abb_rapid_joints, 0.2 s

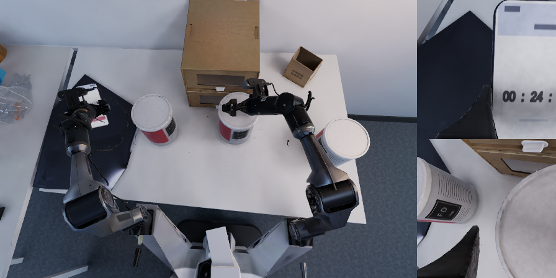R joints 16 95 -86 42 54 -13, 389 -49 230, 32 63 -71, 35 -77 -53, 99. L joints 24 84 -66 -7 28 16, 383 484 215, 66 30 -69, 31 -94 -11, 75. Camera -1 4 958, 34 5 -94, 5 -100 -3
T_ROB_R: MoveAbsJ [15.8,95.1,-86.2,42.2,54.1,-13.3], vmax, fine, tool0;
T_ROB_R: g_MoveTo 99.2;
T_ROB_L: MoveAbsJ [24.2,83.6,-65.8,-6.9,28.3,16.2], vmax, fine, tool0;
T_ROB_L: g_MoveTo 74.7;

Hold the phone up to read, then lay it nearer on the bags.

T_ROB_R: MoveAbsJ [15.9,95.8,-85.7,42.0,54.8,-12.8], vmax, fine, tool0;
T_ROB_R: g_MoveTo 99.8;
T_ROB_L: MoveAbsJ [22.6,74.5,-62.3,-8.2,16.2,16.2], vmax, fine, tool0;
T_ROB_L: g_MoveTo 63.3;
